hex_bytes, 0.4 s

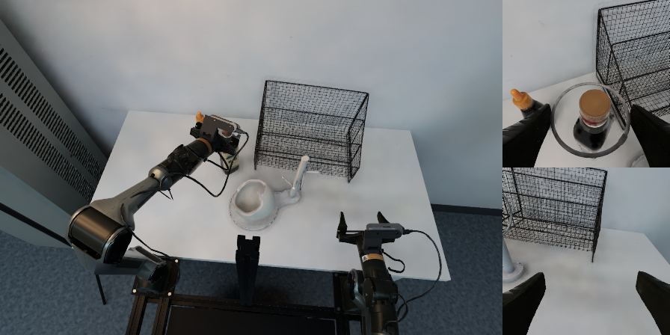R 334 790 306, 8 30 95, 99 -13 -4, 100. L -72 709 546, 36 52 78, 90 5 -44, 87. Camera 939, 1 86 51, 100 -2 0

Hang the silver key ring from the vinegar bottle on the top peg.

8008008008008008000008348027FC8187D7815303
